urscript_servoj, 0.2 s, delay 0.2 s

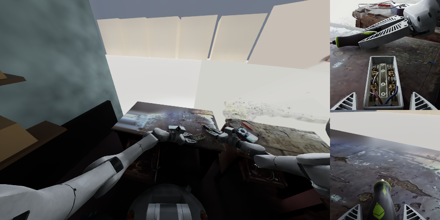R joints -5 -59 -106 -50 96 41 33, 643 -388 18, 84 44 -32, 46 -89 0, 49. L joints 24 12 46 -67 -12 9 -38, 543 -212 17, 26 -87 -42, -96 -28 0, 63. Base. Camera 43 29 646, 82 -1 -57, 0 -100 2
servoj([-0.0869, -1.0353, -1.8514, -0.8640, 1.6774, 0.7208, 0.5751]) # right
rq_move(152) # right
servoj([0.4122, 0.2162, 0.8057, -1.1756, -0.2124, 0.1603, -0.6653]) # left
rq_move(121) # left
set_base([0.000, 0.000, 0.0000])

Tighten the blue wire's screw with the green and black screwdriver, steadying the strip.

servoj([-0.0851, -1.0385, -1.8514, -0.8687, 1.6774, 0.7208, 0.5732]) # right
rq_move(147) # right
servoj([0.4134, 0.2153, 0.8057, -1.1743, -0.2124, 0.1565, -0.6653]) # left
rq_move(119) # left
set_base([0.000, 0.000, -0.0002])
